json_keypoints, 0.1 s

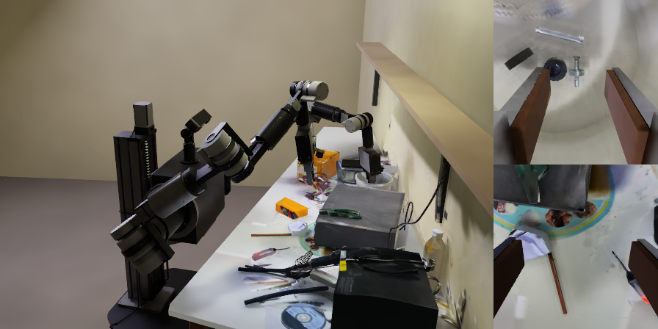R 543 -119 249, 18 1 -98, 7 -100 0, 56. L 735 339 46, 16 -2 -99, 36 -93 8, 29. Base. Head 1 43. Camera 758 -1687 866, -25 91 -34, 96 27 0
{"right": {"points": [522.0, -120.4, 366.7, 540.4, -81.6, 248.5, 545.9, -157.1, 248.7]}, "left": {"points": [715.5, 341.4, 164.4, 743.4, 315.8, 47.9, 725.7, 361.7, 44.0]}, "base": [0.0, 0.0, 0.000], "head": [0.026, 0.759]}

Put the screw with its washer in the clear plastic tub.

{"right": {"points": [522.2, -120.4, 366.6, 540.4, -81.4, 248.3, 546.0, -157.2, 248.6]}, "left": {"points": [708.8, 342.1, 201.3, 736.8, 316.0, 84.8, 718.8, 362.8, 80.9]}, "head": [0.023, 0.757]}
